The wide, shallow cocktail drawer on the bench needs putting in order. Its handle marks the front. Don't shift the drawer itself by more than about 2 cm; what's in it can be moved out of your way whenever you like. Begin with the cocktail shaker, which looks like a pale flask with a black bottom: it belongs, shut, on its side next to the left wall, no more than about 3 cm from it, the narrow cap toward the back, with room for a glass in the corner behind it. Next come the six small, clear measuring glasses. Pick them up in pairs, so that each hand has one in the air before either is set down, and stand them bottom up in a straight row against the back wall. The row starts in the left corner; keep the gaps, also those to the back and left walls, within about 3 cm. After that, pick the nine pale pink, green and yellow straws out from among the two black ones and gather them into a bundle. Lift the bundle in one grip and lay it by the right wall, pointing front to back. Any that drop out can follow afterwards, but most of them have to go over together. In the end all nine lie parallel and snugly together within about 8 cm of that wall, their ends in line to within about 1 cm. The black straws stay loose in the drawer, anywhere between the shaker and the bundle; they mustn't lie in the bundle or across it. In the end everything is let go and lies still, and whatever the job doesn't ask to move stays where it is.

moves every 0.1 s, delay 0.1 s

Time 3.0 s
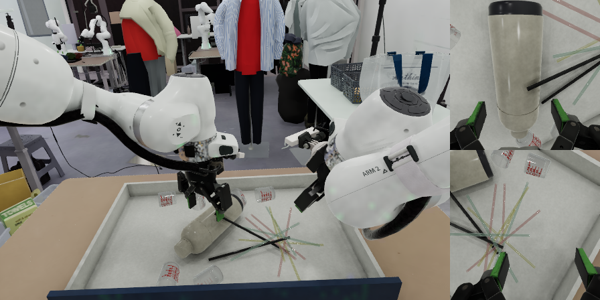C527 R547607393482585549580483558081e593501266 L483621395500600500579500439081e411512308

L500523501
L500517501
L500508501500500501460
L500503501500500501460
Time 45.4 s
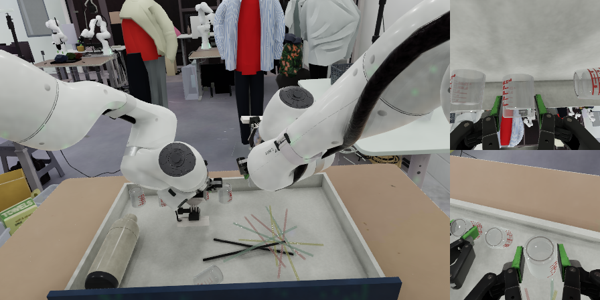C527 R515613435475580554593503538041e574514309 L477626437501569572400500502041e411520320

R496498501510484505490 L502505499500501499514
R496500501508486505490 L502502499500501499514
R495500501506490504490 L501501500500501500514
R495498501507489505490 L501501499500500500509
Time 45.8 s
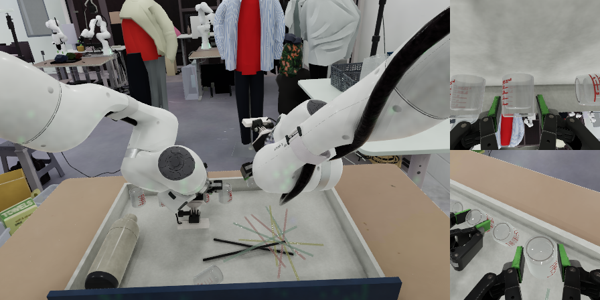C527 R515613436461572557584503555041e587516316 L477627437502569572400500503054e412520321

R493496500508486506490 L501502499
R495497501509483508490 L501502499
R498498503509483508490
R493496500508484509490 L500490499
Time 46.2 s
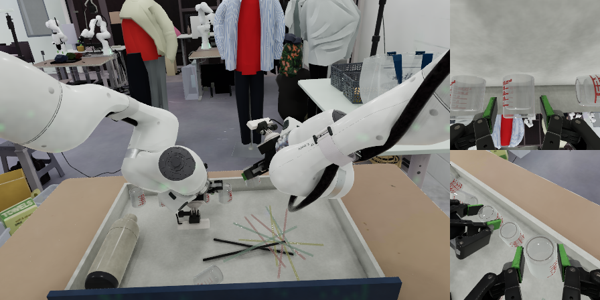C527 R513613436443562554570501572041e606525325 L477627437502569572400500503055e411520320

R492494500508484509490 L500480499
R494495501508484509490 L499468499
R496496502507484510490 L498466498
R497496501504490506490 L499480498
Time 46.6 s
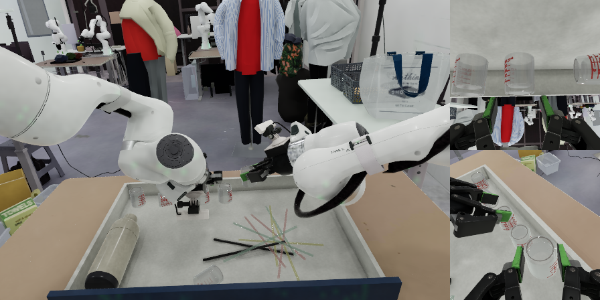C527 R510613436425549545552500586041e626543333 L477616437502568573400501503055e410517318

R498503502502494504490 L499495498
R496510501502495502490 L500506498
R496520501502496503490
R502527503502499502490
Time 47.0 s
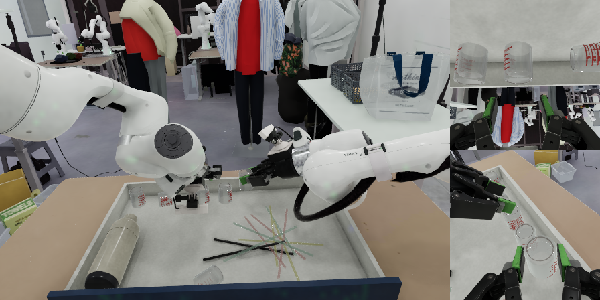C527 R509618436420545539544501590041e633556336 L477615437502569573400500503055e409516316

R501520502
R498511502
R499507503
R502506503
